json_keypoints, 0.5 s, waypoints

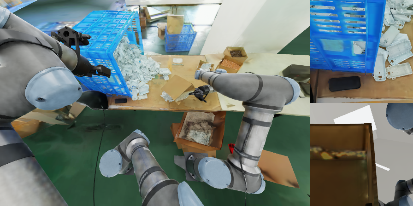R 476 -202 164, -42 88 23, -83 -48 30, 4. L 370 312 437, 50 3 -87, 3 -100 -2, 87. Camera 58 18 758, 48 6 -88, 7 -100 -3
{"right": {"points": [526.5, -307.5, 136.3, 486.1, -196.5, 160.6, 466.0, -208.1, 167.8]}, "left": {"points": [310.3, 308.9, 541.6, 371.3, 258.6, 436.6, 368.3, 365.8, 438.3]}}

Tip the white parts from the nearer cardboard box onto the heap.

{"right": {"points": [545.3, -265.9, 248.1, 496.3, -158.6, 224.1, 480.1, -165.8, 233.2]}}
